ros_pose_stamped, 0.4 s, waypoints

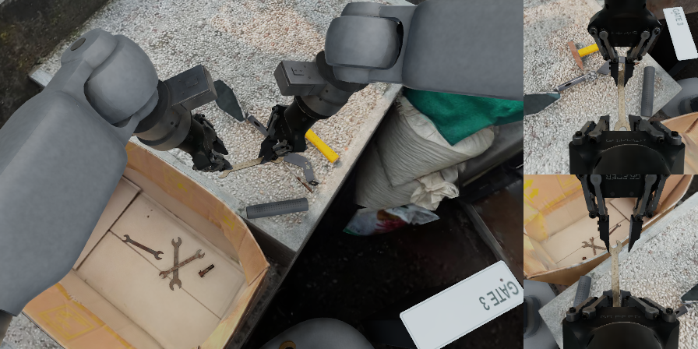R 503 -109 352, 10 46 -88, 97 -23 -1, 11. L 523 -48 377, -8 -37 -93, -97 23 -1, 30. Camera 254 40 993, 32 -19 -93, -51 -86 0
right_pose: {position: {x: 0.5028, y: -0.1094, z: 0.3518}, orientation: {x: -0.763, y: -0.599, z: -0.186, w: 0.153}}
right_gripper: {position: 0.0115}
left_pose: {position: {x: 0.5229, y: -0.0478, z: 0.3771}, orientation: {x: 0.609, y: -0.770, z: 0.121, w: 0.149}}
left_gripper: {position: 0.0299}

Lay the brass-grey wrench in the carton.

right_pose: {position: {x: 0.5030, y: -0.1093, z: 0.3522}, orientation: {x: -0.763, y: -0.600, z: -0.186, w: 0.153}}
right_gripper: {position: 0.0000}
left_pose: {position: {x: 0.5150, y: -0.0583, z: 0.3465}, orientation: {x: 0.606, y: -0.772, z: 0.117, w: 0.152}}
left_gripper: {position: 0.0000}
